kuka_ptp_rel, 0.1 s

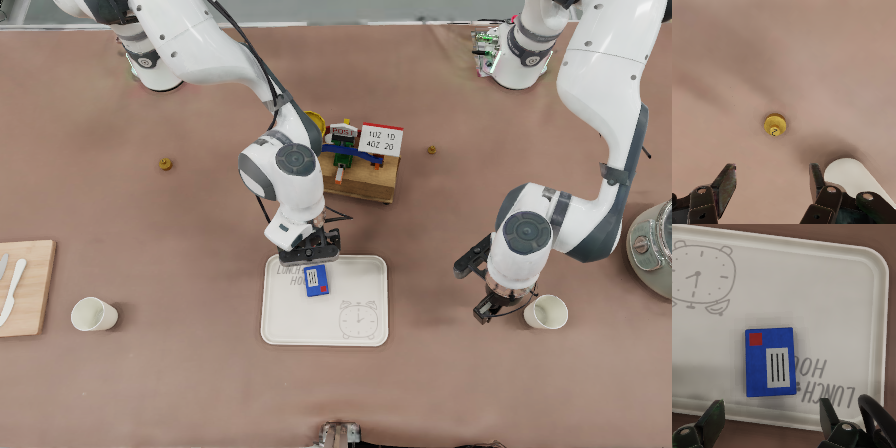R joints 43 42 -4 -89 -12 143 42, 598 -62 70, 25 1 -97, 15 -99 3, 75. L joints -16 38 -2 -91 20 137 111, 716 362 93, 20 17 -97, -63 78 1, 60. Camera 852 20 1050, -33 -2 -94, -1 100 -2

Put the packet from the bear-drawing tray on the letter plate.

R: PTP_REL {A1 0.17, A2 0.04, A3 -0.19, A4 0.10, A5 0.26, A6 -0.08, A7 -0.17}
R: GRIP(75.8)
L: PTP_REL {A1 0.08, A2 0.02, A3 -0.10, A4 0.01, A5 0.08, A6 0.00, A7 -0.03}
L: GRIP(59.7)
